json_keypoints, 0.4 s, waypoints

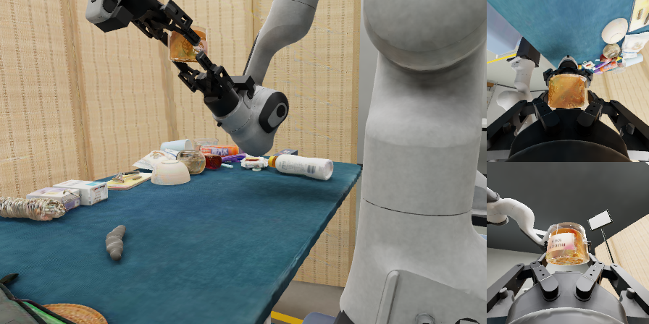R 481 20 340, 20 69 69, 96 -28 0, 80. L 484 31 371, -23 -80 -56, 96 -28 0, 77. Camera -22 675 270, 48 -86 -20, -87 -49 0
{"right": {"points": [456.3, -63.1, 256.4, 432.6, 34.2, 339.4, 528.8, 5.8, 339.6]}, "left": {"points": [511.8, 126.3, 437.7, 531.0, 17.3, 370.4, 437.4, 44.1, 370.8]}}

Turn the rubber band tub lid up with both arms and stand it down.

{"right": {"points": [453.4, -61.0, 260.0, 427.1, 36.4, 343.6, 527.8, 6.7, 343.8]}, "left": {"points": [510.7, 125.9, 434.5, 524.3, 18.8, 366.7, 441.6, 42.6, 367.0]}}
